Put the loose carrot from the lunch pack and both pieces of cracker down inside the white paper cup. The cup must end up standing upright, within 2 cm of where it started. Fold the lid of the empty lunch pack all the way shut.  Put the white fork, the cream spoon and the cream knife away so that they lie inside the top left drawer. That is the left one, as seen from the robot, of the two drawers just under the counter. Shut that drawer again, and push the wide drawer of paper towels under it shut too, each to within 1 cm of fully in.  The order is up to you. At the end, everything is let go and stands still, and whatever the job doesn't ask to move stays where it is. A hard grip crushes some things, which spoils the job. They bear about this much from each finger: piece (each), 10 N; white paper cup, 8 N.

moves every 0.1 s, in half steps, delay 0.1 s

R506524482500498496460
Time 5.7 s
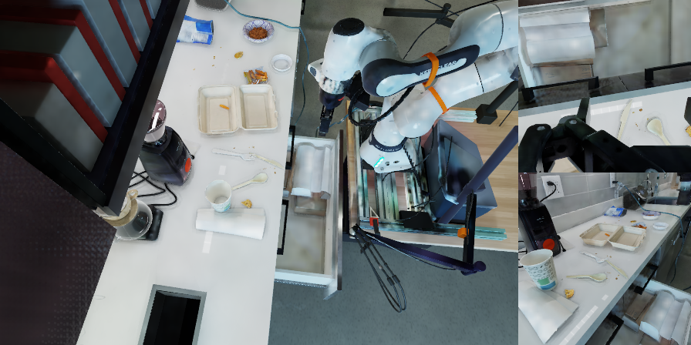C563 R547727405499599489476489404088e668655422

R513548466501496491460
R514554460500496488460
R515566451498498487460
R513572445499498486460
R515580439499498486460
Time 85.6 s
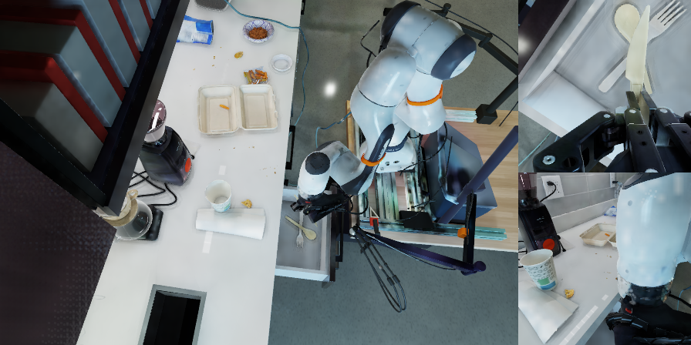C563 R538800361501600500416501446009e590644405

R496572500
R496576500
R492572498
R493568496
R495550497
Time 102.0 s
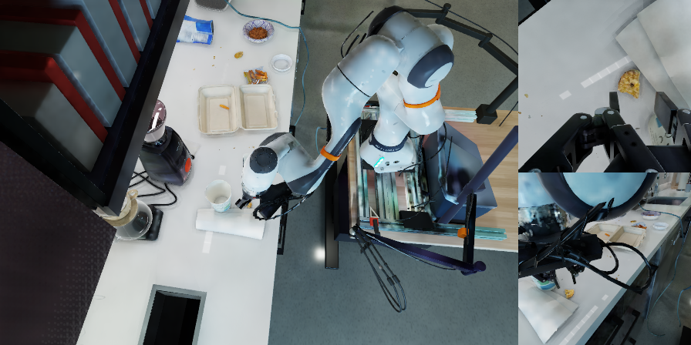C563 R487770359486598511436500423040e584646405

hold
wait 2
R495520504501494498500
R489536510501490498500
R488538509501490498500
R482544510500492500500
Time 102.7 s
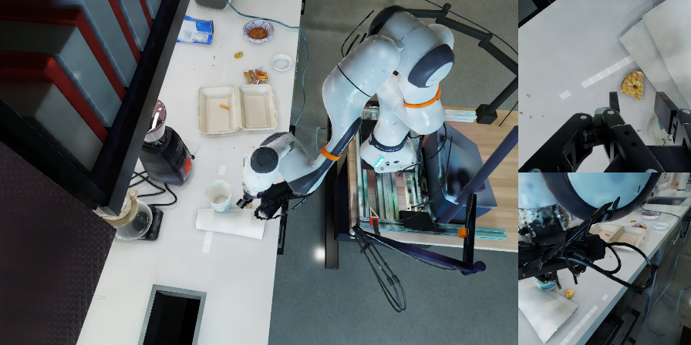C563 R488772360487599511438501422040e583646405

R479544508500492500500
R476544509
R474542508
R475534506
R476530505
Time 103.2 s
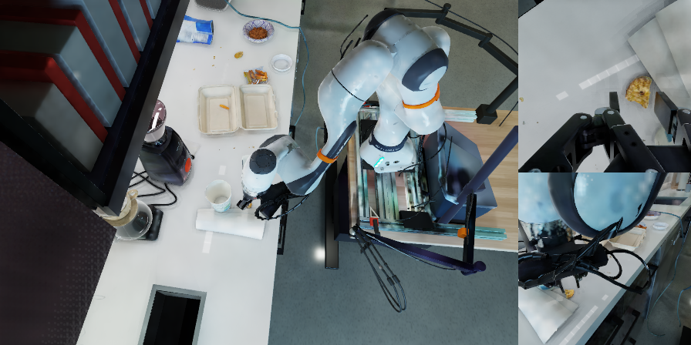C563 R487778361487599510440501420040e581648404

R476528505
R476528505
R476526505
R477524503
R478522501
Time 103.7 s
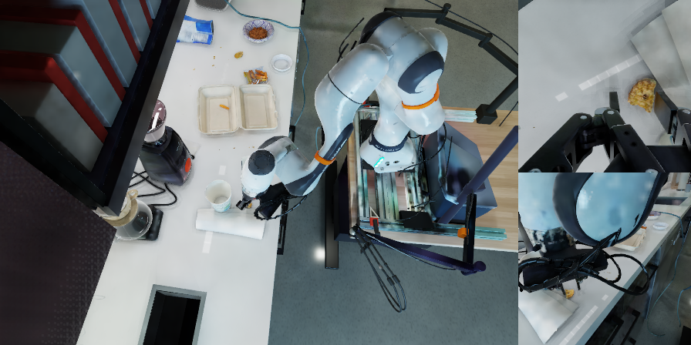C563 R486780362487599510440501420040e579649404

R478520501
R478518501
R480518502
R480516502
R480516502
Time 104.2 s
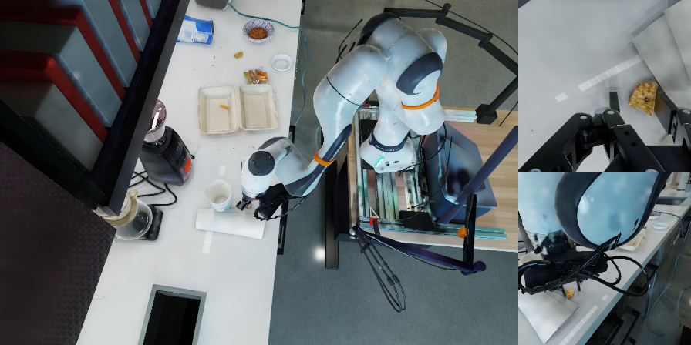C563 R486781362487599510440501420040e579649403

R480514502
R480514502
R480514502
R480514502
R481512501
R484508500
R488504497
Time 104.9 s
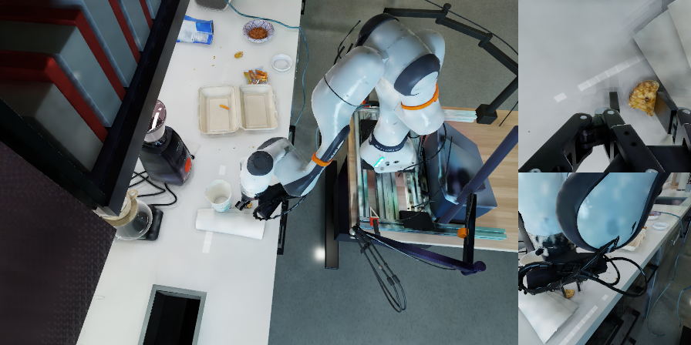C563 R485783363487599510440500420040e578650403

R493502496
R499502497
R502502497
R504502500
R504502500
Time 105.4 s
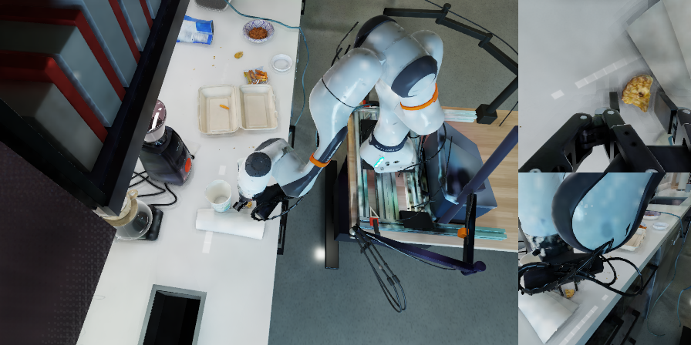C563 R483783362486598510441500419040e577651403

R504502500
R504498500
R504494500
R504494500
R504494500
R505494503500502500486
R505494503500502500486
R505496503501502498490
R506498506
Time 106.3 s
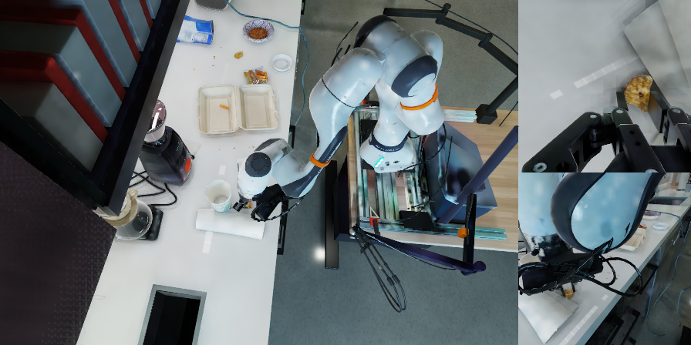C563 R483783362486598510441500419026e576651403

R506498506
R506498506
R507498504
R505498503
R505498503
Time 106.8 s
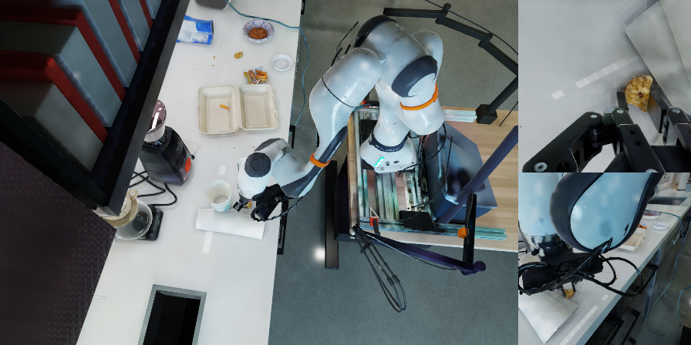C563 R483782362486599511441501419027e577651403

R503498502
hold
hold
hold
R507480495
R512464491
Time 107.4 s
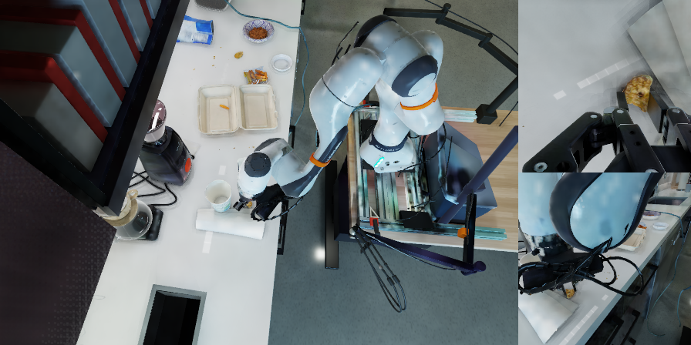C563 R484782362487599511441501420027e577650403

R517446487
R517434482
R515446486
R511466490
R508484493
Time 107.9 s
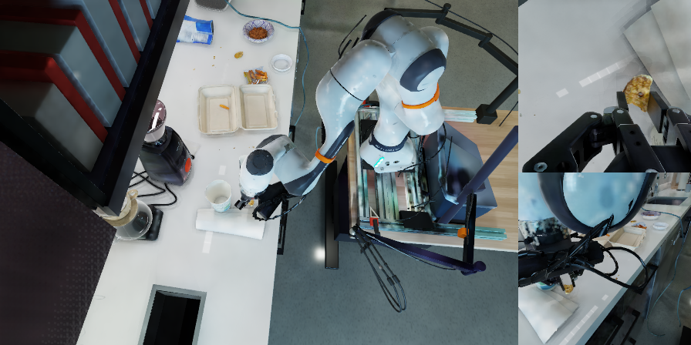C563 R486774361487598512441502419027e581648405

R506496494
R506498494
R504498493
R502496492
R502496492
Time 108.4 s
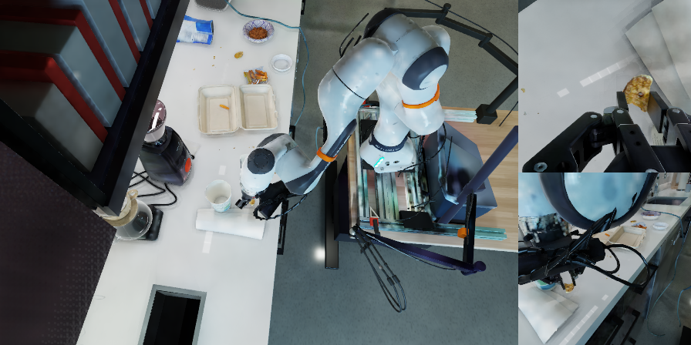C563 R486774361487599512441502420027e582647405

R501496494
R500498496
hold
hold
R496502500
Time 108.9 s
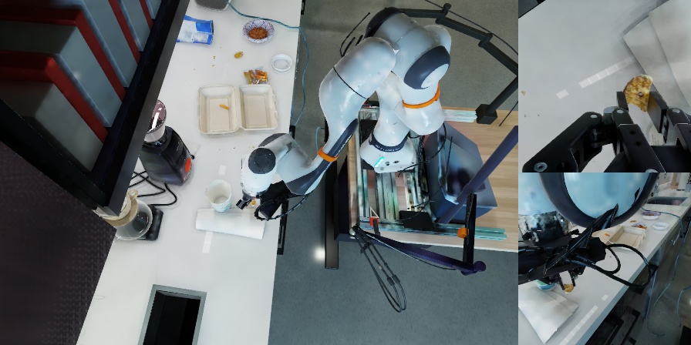C563 R487773360487599511441501420027e582647405

R496502500
hold
hold
hold
hold
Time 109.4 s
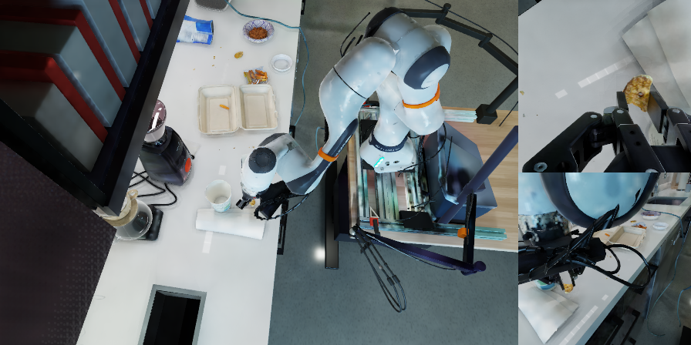C563 R486773360487599511440501420027e583646406

hold
R510470492498494499500
R518438485498488496500
R529398478496482495500
R542368476498476492500
R528352479497470489500
R510348483496464486500
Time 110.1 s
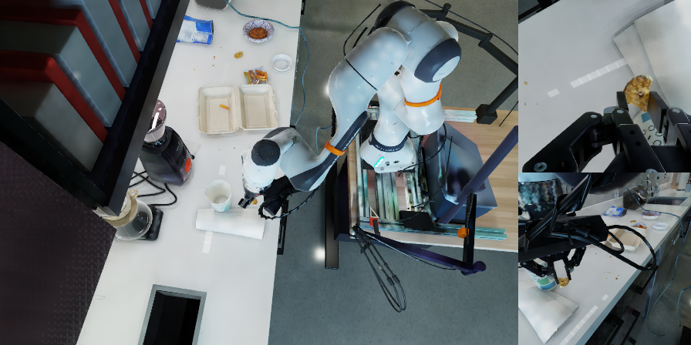C563 R490759356487599506449498414027e588644408

R469388498497464485500
R437432509499466486500
R414470520502470485500
R399496522502472485500
R395508517502474485500
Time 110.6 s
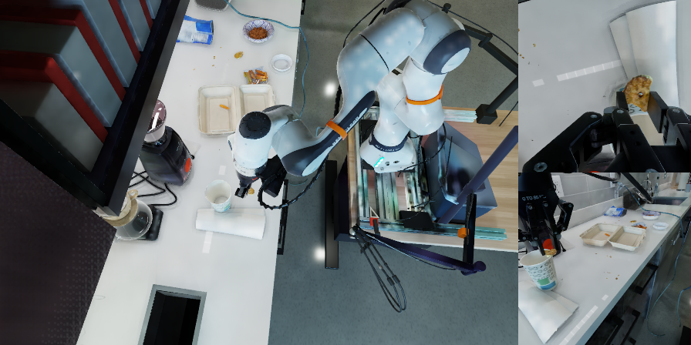C563 R483742357491600501467498406027e590643411

R400512513501478487500
R414510508503482488500
R431514506503484488500
R444516504502486489500
R454518503502488489500
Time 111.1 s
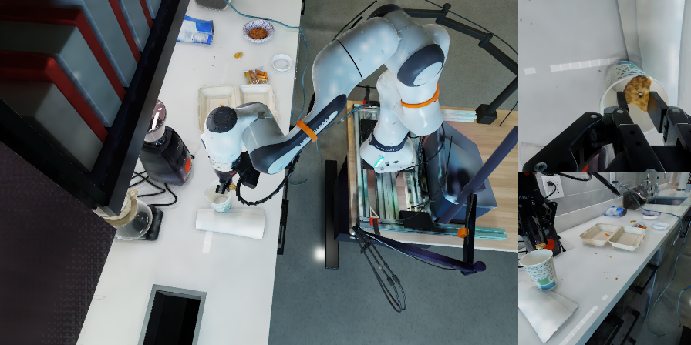C563 R469744360495600500477499403027e579648407

R462518506501490491500
R467516504501492491500
R471514506501494491500
R474514505502494492500
R474514505502494492500
